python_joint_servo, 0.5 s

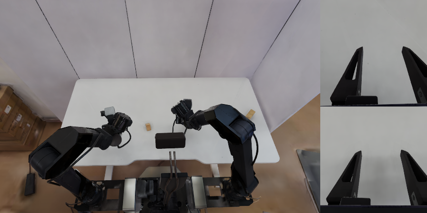R joints 39 119 -56 -2 -23 37, 356 -127 72, 60 -4 -80, -8 -100 0, 53. L joints -37 93 -31 -11 38 -38, 298 232 143, 74 19 -65, 24 -97 -1, 53. Camera -133 28 919, 56 -2 -83, -3 -100 0
right.servo_j([0.687, 2.073, -0.978, -0.028, -0.409, 0.654])
right.gripper.move(0.053)
left.servo_j([-0.644, 1.623, -0.533, -0.190, 0.660, -0.669])
left.gripper.move(0.053)

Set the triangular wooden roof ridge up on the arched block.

right.servo_j([0.842, 2.191, -1.180, 0.032, -0.425, 0.652])
